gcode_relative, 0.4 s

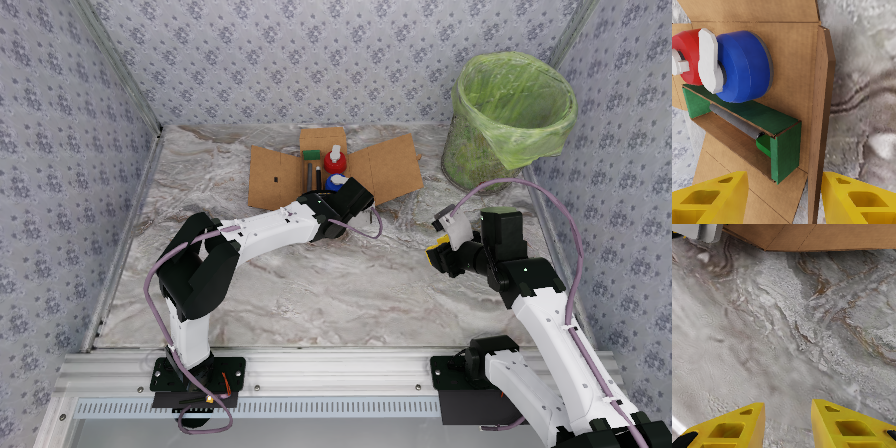R 237 -220 149, 57 40 -72, 57 -82 -1, 23. L 371 19 89, 66 5 -75, -75 -5 -66, 37. Camera -112 -1 853, 50 0 -87, 0 -100 -1

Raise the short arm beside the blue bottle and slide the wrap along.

T1 G91 G1 X0.0 Y0.0 Z0.0 A0.0 B0.0 C0.0 S23.3
T2 G91 G1 X-3.3 Y-1.2 Z-10.5 A-0.1 B-1.5 C0.4 S36.0
